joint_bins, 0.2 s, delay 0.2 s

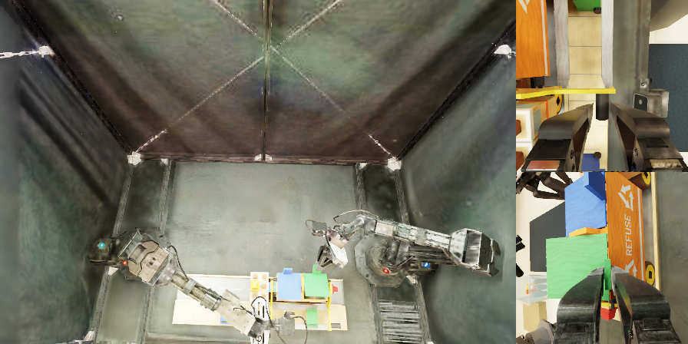R joints -23 -32 55 60 59 -39, -59 -190 179, -56 56 -61, 74 1 -68, 6. L joints -29 29 -16 8 62 -32, -236 -17 96, 0 -27 -96, -100 0 0, 20. Camera -224 7 1240, 44 1 -90, 3 -100 0

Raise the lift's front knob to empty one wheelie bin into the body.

114 148 134 145 149 108 0 128 128 128 128 128 128 0
